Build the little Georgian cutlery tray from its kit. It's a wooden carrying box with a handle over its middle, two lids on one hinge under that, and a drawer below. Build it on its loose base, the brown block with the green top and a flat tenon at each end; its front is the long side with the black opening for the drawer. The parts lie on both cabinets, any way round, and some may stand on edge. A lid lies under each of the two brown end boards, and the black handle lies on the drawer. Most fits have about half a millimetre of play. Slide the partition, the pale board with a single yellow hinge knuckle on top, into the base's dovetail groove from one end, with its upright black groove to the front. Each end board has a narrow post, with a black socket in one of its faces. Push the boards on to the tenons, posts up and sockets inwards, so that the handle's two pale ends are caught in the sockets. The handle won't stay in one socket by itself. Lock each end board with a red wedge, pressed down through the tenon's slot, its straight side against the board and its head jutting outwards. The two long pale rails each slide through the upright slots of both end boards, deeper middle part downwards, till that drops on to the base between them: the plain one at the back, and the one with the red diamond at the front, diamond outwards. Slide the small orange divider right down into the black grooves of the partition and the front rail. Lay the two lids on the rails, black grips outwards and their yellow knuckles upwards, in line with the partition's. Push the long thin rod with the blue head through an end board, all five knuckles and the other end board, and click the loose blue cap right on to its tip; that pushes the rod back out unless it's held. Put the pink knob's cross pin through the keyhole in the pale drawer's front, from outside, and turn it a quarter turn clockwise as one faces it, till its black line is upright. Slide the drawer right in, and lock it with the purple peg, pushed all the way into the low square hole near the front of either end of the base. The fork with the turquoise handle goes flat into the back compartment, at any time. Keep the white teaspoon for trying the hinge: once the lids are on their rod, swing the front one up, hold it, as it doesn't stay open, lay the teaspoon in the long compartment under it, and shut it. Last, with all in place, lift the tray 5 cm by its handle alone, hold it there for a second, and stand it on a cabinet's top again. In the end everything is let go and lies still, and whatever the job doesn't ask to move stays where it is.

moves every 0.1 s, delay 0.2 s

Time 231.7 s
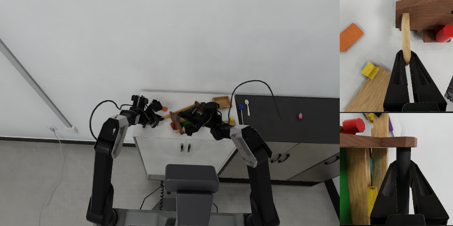C556 R514702391419532548483407534016 L494716393569564535545500411007

R502509499 L508500504
R502509499 L508500504
R502509499 L508500504
R502509499 L508500504
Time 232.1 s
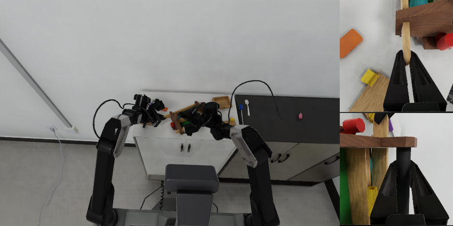C556 R514702391419532548483407534016 L497716395568564535545500411007

R502508499 L507501504
R502509499 L507500504
R502509499 L508500504
R502509499 L508500504
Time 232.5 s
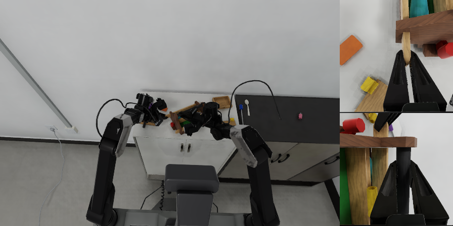C556 R514702391419532548483407534016 L499716396569564534545500411007

R502509499 L507500504
R502508499 L505500502
R502509499 L503500501
R502508499
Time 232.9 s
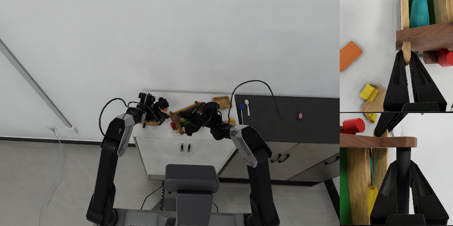C556 R514702391419532548483407534016 L501716397569564534545500411007

R502509499
R502509499
R502509499
R502508499
R502509499
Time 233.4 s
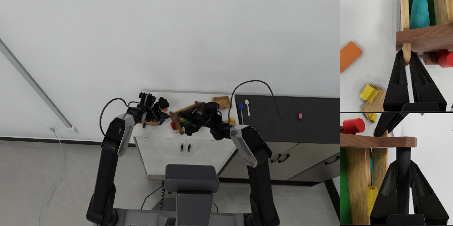C556 R514702391419532548483407534016 L501717397568564535546499411007

R502509499
R502508499 L500502500500500500508
R502508499 L498504499
R501509499 L498506499
R501509499 L498506499500501499500
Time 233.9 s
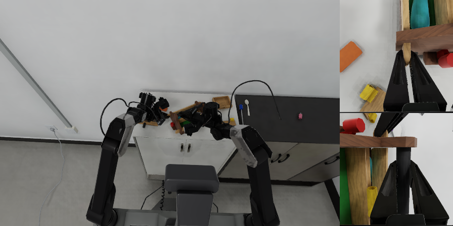C556 R515702391419533548483407534016 L501717397568564535546500411007

R502509499 L497504499
R501509499 L495502499
R501508499 L495500499
R501508499 L495501498
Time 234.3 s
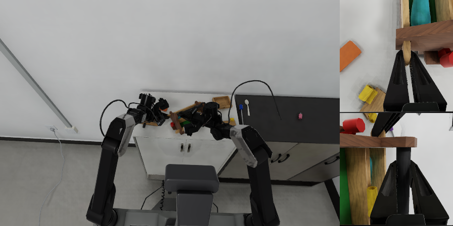C556 R515702391419533548483407534016 L501718397569564535546500411007

R502508499 L496502498
R502509499 L496502498
R501509499 L496502498
R501508499 L496502498
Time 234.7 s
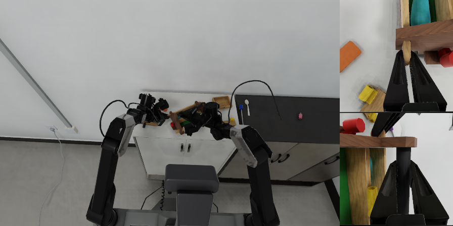C556 R515702391419533548483407534016 L501718397569564535545500411007

R501509499 L497502498
R502509499 L498502498
R502508499 L498502499
R502509499 L498502499
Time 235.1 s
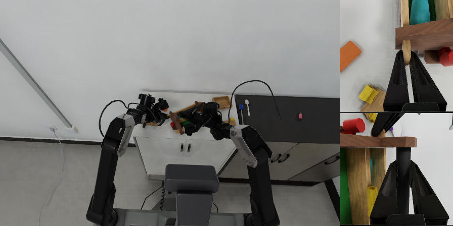C556 R514702391419533548483407534016 L501718397569563535545500411007

R502509499 L498502499
R502508499 L498501499
R502508499
R502509500
R503509500
R503509500
R505501500499500500522 L499498499500500500514
R506493499501501501522 L498496498500500500514
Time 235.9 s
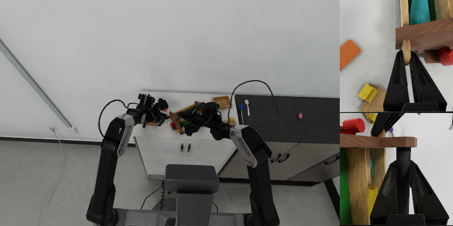C556 R514702391419533548483407534016 L501718397569564534545500411007

R512488496501501501518 L492482497501500499508
R516479495503500502500 L486467496503499499500
R515479497503500502500 L488468499504499499500
R517477498502502502500 L492471513505493498500
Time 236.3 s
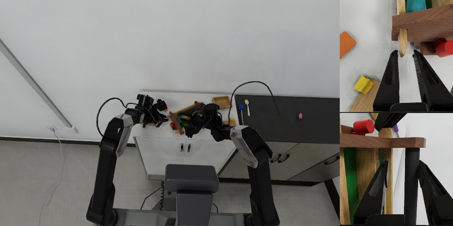C556 R516703388419535547482409536037 L498717394569565532545497411020

R519475496502502503500 L494475525505486498500
R520474500497503505500 L493486530505483498540
R520475506492506507500 L494497530505484497540
R518479509490506508493 L495508529505484497538
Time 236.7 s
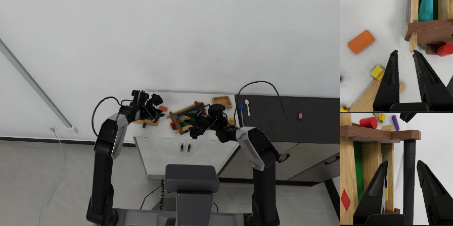C556 R521701385419536546482410540037 L493708398564564542556498417026

R516480509491506508493 L495516528504484498519
R511482508496504505500 L499511517503490499508
R509483507499503504500 L501510512503494499500
R507483506499503504500 L501509511503494498500
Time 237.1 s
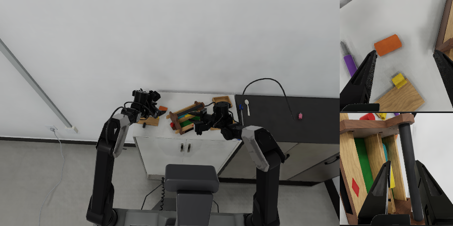C556 R526699386419539545492418557031 L490712408555561557573499431070

R508484506499503504500 L502510511503495498500
R507484506500502504500 L502512509502496499500
R507484506500502503500 L503508508502496499500
R506485506501502503500 L503504508503497498500
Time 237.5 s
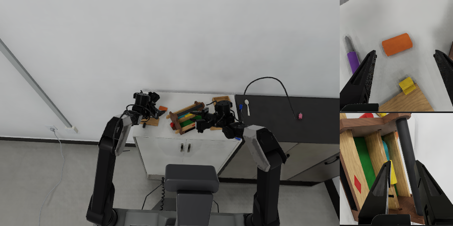C556 R528699386419539544496422562031 L489717412551559562578499437071

R505484506502502503500 L505501507503498498500
R507484506499503504500 L504500505
R509484507496503505500 L504497503
R511483508495504506500 L505494503
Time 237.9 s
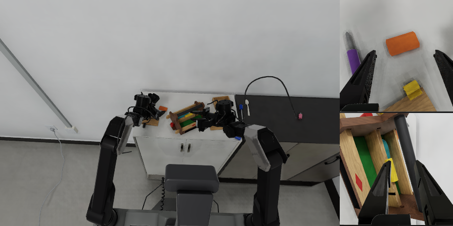C556 R529699386419540544499425566031 L488721414549559564580499440071

R510484508498503504500 L505494503
R507486506502502502500 L505494504
R504486505504501502500 L505494504
R503486505504501502500 L504495502
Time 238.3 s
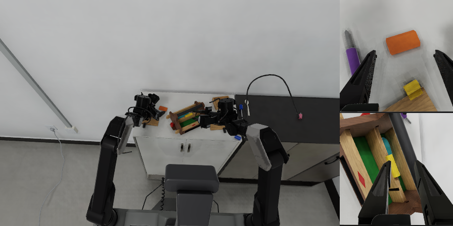C556 R531698387419541542504432573031 L488721414549559564580499440071

R503486505504501502500 L503496502
R503487504504501502500 L501498501
R502489503504501501500
R501493502
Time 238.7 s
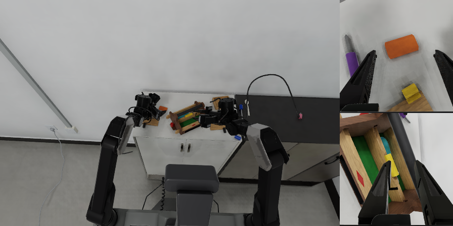C556 R531697388419540543504431573031 L489720414549558565580499440071

R501497501
hold
hold
hold
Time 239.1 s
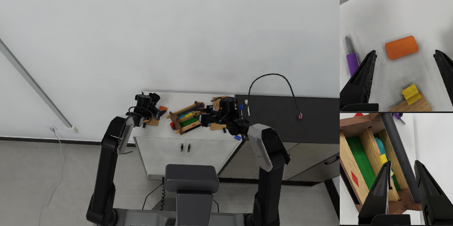C556 R532695388419539544505430571031 L489720414549557566580499440071

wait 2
L503507504
L506512508
L507516508
L506514506
L504507505
L503504505
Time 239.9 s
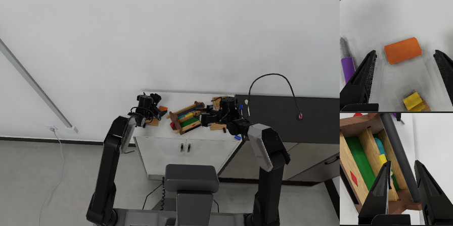C556 R532694388419538545505430571031 L491724416549557565580499440071

L503505504
L504507504
L504508504
L504507504
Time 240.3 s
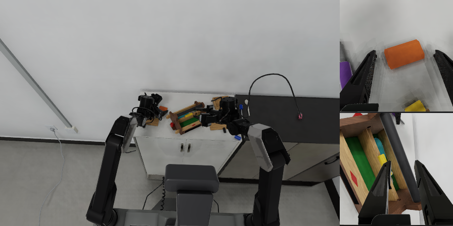C556 R532694388419538545506430571031 L492726418549557566580499440071

L503504502
L502502501501500500460
L501500501501500500460
L501501500500500500460
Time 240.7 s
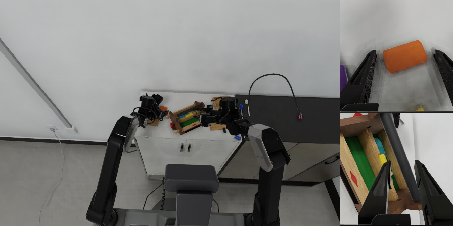C556 R532694388419538545506430571031 L493728419549557566580499440065

L500502499499500501460
L500502499500500501460
L501502499500500500460
hold
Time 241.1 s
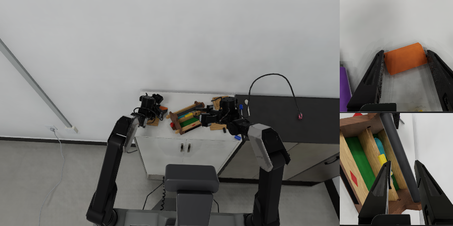C556 R532694388419538545506430571031 L493728420549556566580500441052

hold
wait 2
R500495498493501503500 L501486499500501500490
R501491495486503505500 L503471498501502500490
R502491496490503504500 L502472499
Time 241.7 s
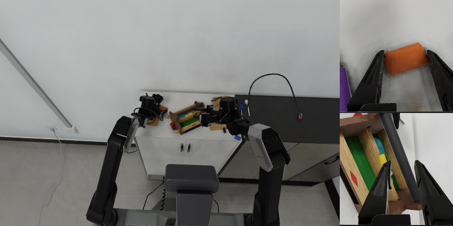C556 R532694388419539544506431572031 L493727419549557566580500441051

R501490497492502504500 L508466496506504498461
R501492496489502505500 L511464491507506497481
R501491496488502505500 L513465488507507498500
R500500500500500500500 L500500500500500500500
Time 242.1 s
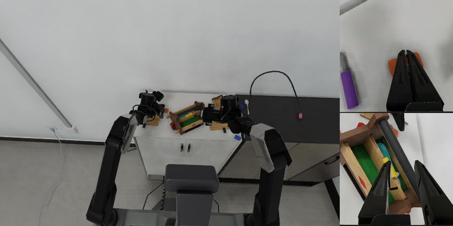C556 R532692387419540542514443581031 L495719417552555566578500438001

R500500500500500500500 L500500500500500500500
L500504499
R500501498 L500495499
L499490502
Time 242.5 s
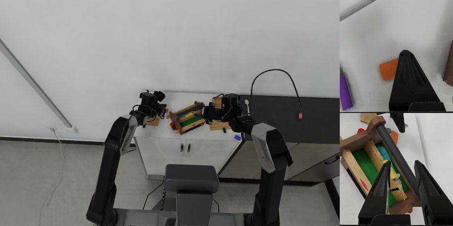C556 R532690387418540541517447583031 L497716415554554565576501435000

L499493502
R499502499 L499496502
R499502499 L499497501
L500497501
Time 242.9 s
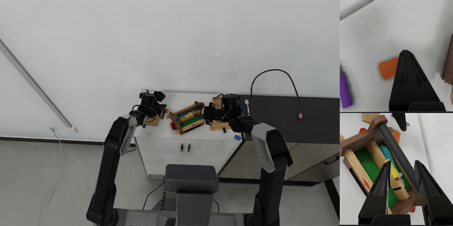C556 R533690386418540541517449584031 L497715415555553565576501435000

hold
hold
hold
hold
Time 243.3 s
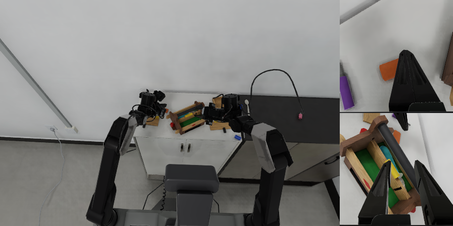C556 R532690386418540541517449584031 L497714415555553565576501435000

L494514504498501501500
L489527507497501502500
L486530508496500502500
L491527504496500501500
L497519501
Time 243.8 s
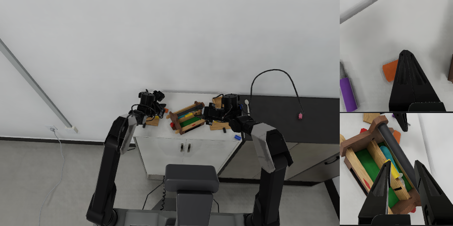C556 R532690386418540541517449584031 L496718417555554564575502434000

L495509502
L491505503
L487503504
L487503504
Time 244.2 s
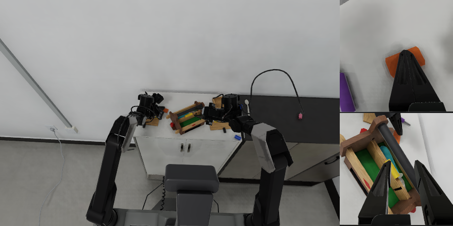C556 R532690386418540541517449584031 L494724418556555562574501433000

L488502504
L488502504
L492494503
L497487501500498500500
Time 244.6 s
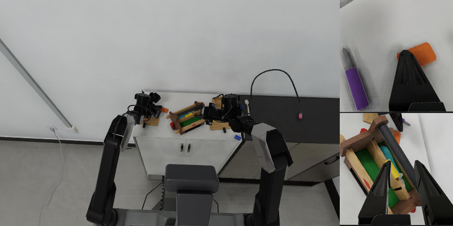C556 R532690386418540541517449584031 L490724419556555562574501433000

L499487496502492499500
L498488492503486498500
L501497490501491499500
L502499489501491499540
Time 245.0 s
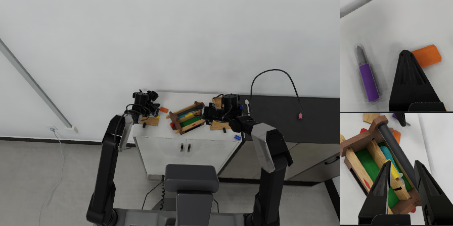C556 R532690386418540541517449584031 L487720420550554568580501440000

L498497490502486498540
L499497486502484497540
L501493486503484497540
L501497491502491499529
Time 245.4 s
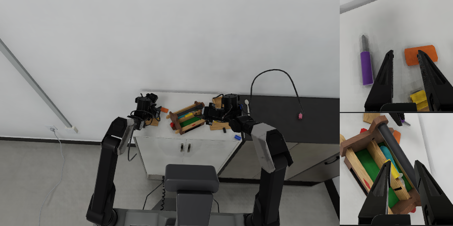C556 R532690386418540541517449584031 L486719417539551577589501455036

L503501495500498500514
L500502499
L499502499
L499502499
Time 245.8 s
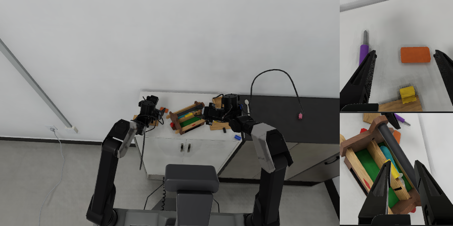C556 R532690386418540541517449584031 L487717414532548582593500464071

L499502499
L499502499
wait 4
L502506506501502499510
L505511512503503499510
L508516515503504499506
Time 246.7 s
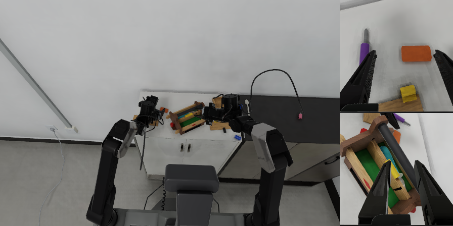C556 R532690386418540541517449584031 L486717414531548582593500464073

L507516514503503499500
L505509509503502499500
L505508503
L506507500
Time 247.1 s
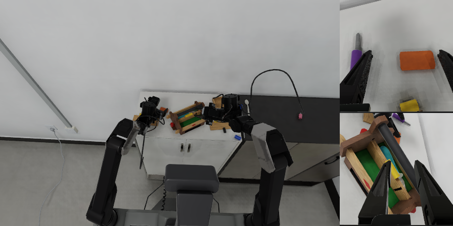C556 R532690386418540541517449584031 L489723418535545582592499461081

L506508499
L506508498
L506508498
L505507498
